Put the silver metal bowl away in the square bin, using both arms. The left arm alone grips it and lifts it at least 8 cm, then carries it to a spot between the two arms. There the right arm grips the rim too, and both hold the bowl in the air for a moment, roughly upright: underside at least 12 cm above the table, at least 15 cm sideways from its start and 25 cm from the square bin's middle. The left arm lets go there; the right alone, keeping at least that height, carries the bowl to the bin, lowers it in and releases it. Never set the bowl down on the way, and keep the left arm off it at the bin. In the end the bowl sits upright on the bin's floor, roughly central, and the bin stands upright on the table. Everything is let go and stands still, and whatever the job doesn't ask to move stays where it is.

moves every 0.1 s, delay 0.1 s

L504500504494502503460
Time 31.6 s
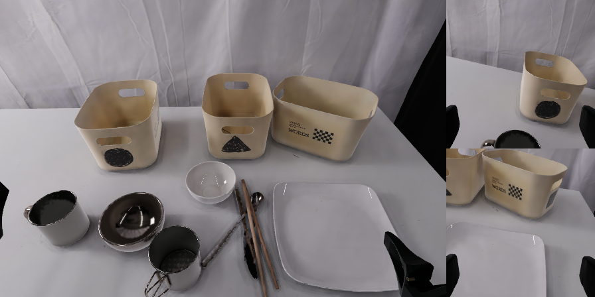C539 R570575299497528596599489506100 L418561304487506599597482513093

L507500508488505507460
L512500513482509511460
L516500516478512514479
L518502518476515516492
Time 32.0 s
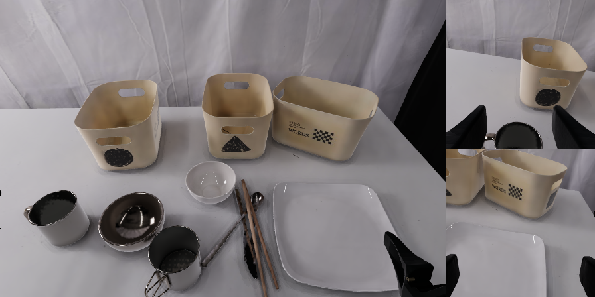C539 R570575299497528596599489506100 L421561307493522597599493509047

L519504519475516516500
L519506520476518515500
L519508521476520514500
L520510522477522512500
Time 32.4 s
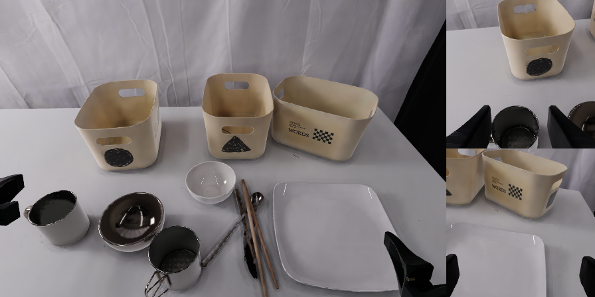C539 R570575299497528596599489506100 L426562314504549587599511490046

L521510522478523511500
L521512522479524509500
L520514521479524508500
L521517520479526507500
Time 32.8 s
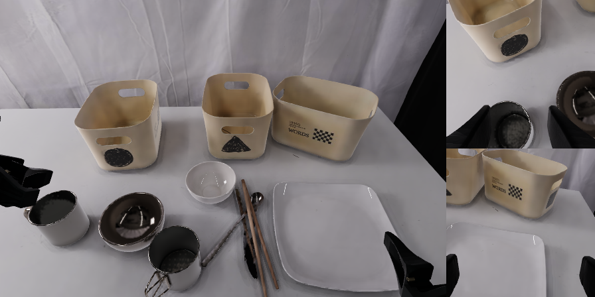C539 R570575299497528596599489506100 L432567322518572567589516458046

L521519520480527506500
L522521519481528504500
L522523518481529503500
L522524516482529500500
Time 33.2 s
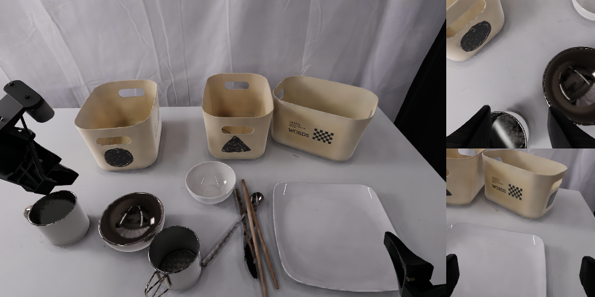C539 R570575299497528596599489506100 L436574329528586543574509433046

L522526514483529499500
L521526511485528497500
L520524509486526496500
L517520505488522495500
